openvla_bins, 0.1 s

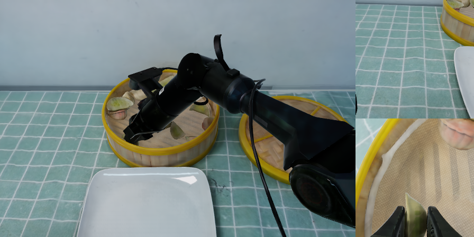R -93 36 622, -60 51 61, 52 -33 79, 17. L -253 172 369, 2 -38 92, 100 -1 -2, 99. Camera 516, -2 -70 -72

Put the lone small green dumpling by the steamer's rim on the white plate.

128 120 120 131 127 128 36 128 128 128 128 128 128 255
